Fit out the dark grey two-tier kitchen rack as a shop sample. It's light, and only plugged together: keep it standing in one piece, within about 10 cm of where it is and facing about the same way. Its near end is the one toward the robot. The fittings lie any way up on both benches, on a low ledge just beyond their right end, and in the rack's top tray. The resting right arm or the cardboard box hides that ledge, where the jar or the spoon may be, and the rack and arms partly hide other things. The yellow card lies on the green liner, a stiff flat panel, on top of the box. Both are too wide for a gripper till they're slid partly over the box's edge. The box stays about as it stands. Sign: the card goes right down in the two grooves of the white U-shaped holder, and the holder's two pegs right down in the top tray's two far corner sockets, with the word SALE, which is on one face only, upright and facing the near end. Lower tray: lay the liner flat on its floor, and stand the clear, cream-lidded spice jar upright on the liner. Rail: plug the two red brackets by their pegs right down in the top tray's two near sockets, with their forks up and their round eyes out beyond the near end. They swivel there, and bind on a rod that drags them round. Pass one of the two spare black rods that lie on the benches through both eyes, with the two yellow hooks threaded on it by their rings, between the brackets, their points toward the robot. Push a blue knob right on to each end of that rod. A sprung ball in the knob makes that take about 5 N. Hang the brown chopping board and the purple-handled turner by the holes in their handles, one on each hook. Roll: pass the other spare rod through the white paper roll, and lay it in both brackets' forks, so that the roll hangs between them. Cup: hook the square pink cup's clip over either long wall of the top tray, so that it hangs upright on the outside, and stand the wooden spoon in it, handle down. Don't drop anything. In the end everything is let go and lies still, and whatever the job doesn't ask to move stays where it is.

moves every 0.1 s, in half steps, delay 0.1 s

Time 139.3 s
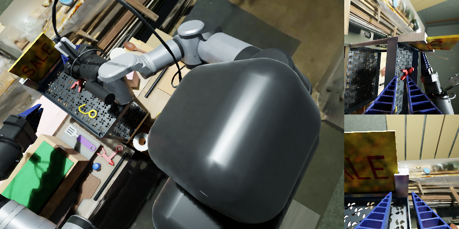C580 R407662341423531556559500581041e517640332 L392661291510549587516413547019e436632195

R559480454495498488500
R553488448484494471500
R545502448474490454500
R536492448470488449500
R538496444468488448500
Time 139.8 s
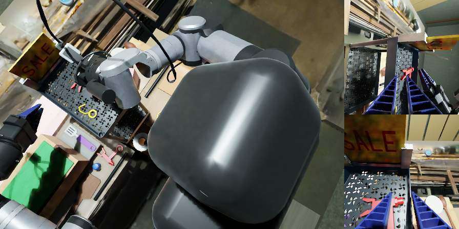C580 R421663328433559545553496585041e515637333 L392661291510549587516413547019e436632195

R530496456472492455500
R525498466479494462500
R518498478484496474500
R511498485489498483500e484458506
R506498495495500491500e494466514
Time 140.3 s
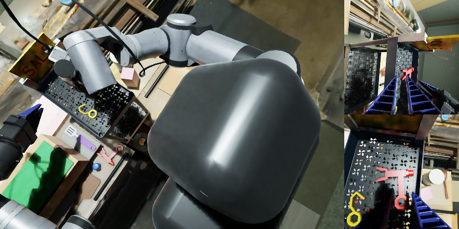C580 R429664317457587525545497589041e506628329 L392661291510549587516413547019e436632195

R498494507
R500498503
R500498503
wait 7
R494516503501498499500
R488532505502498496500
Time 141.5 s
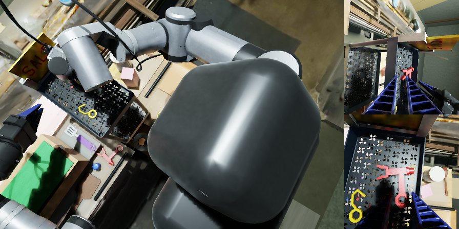C580 R429664317458588524544497590041e505624331 L392661291510549587516413547019e436632195

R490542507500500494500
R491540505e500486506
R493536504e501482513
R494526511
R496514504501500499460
